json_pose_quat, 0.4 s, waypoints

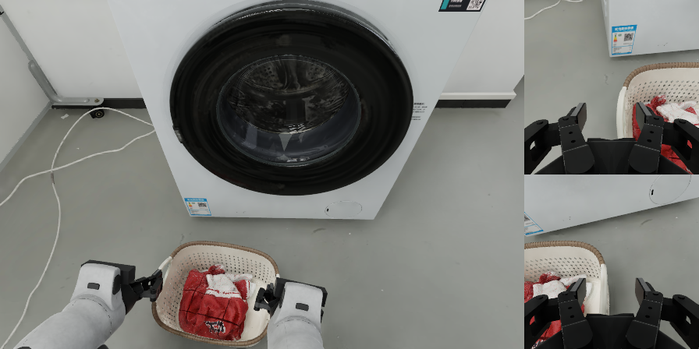R 898 -13 208, 66 4 -75, -13 -98 -17, 56. L 929 311 219, 70 -8 -71, -12 -99 -1, 56. Camera 659 21 934, 62 3 -79, 3 -100 -2
{"right": {"position": [0.898, -0.013, 0.208], "rotation": [0.055, -0.930, 0.093, -0.351], "gripper": 0.056}, "left": {"position": [0.929, 0.311, 0.219], "rotation": [0.019, 0.924, -0.055, 0.379], "gripper": 0.056}}

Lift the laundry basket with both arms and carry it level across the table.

{"right": {"position": [0.840, 0.001, 0.255], "rotation": [0.061, -0.937, 0.087, -0.333], "gripper": 0.085}, "left": {"position": [0.880, 0.304, 0.258], "rotation": [0.023, 0.929, -0.059, 0.365], "gripper": 0.085}}
